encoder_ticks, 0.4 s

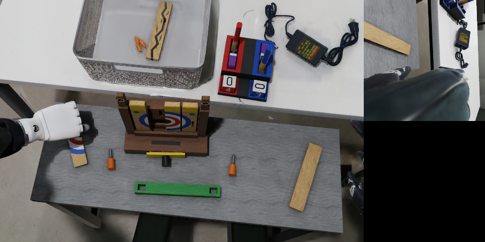R joints 7 -39 15 -21 -52 21 -13, 398 -300 43, 74 38 -55, 62 -7 78, 45, tips -29 80 169, -31 143 178, -32 98 117, -51 101 113, -69 103 108. L joints -70 51 -133 28 30 -2 45, 456 340 -42, 32 11 -94, 36 -93 1, 48, tips -12 90 170, -14 153 180, 0 104 118, 20 108 119, 38 109 119. Camera 150 50 875, 36 3 -93, 8 -100 0
2124,1603,2224,1811,1459,2291,1898,45,-29,80,169,-31,143,178,-32,98,117,-51,101,113,-69,103,108,1256,2633,540,2362,2384,2021,2564,48,-12,90,170,-14,153,180,0,104,118,20,108,119,38,109,119

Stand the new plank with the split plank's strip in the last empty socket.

2124,1603,2224,1811,1459,2291,1898,51,-29,80,169,-31,143,177,-32,98,117,-51,101,113,-69,103,108,1268,2628,546,2370,2380,2024,2559,54,-12,90,170,-14,152,180,0,104,118,20,108,119,38,109,119
